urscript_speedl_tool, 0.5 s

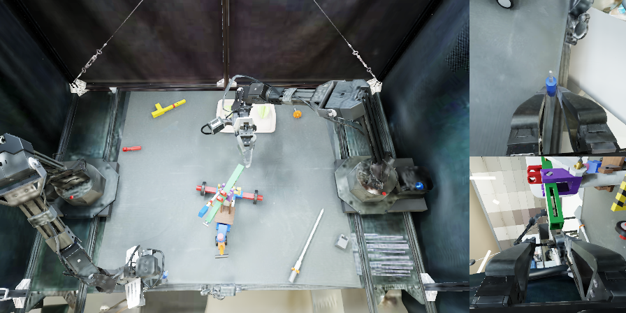R 51 776 338, 2 11 -99, 5 99 11, 36. L -194 930 36, 66 75 2, 21 -16 -96, 12. Camera 974, 1 91 42, 100 -2 0

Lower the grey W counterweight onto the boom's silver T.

speedl(in_tool([-0.057, -0.022, 0.011, -0.16, 0.02, 0.07]), a=5) # right
rq_move(104) # right
speedl(in_tool([-0.002, -0.004, -0.002, 0.04, -0.13, -0.10]), a=5) # left
rq_move(255) # left
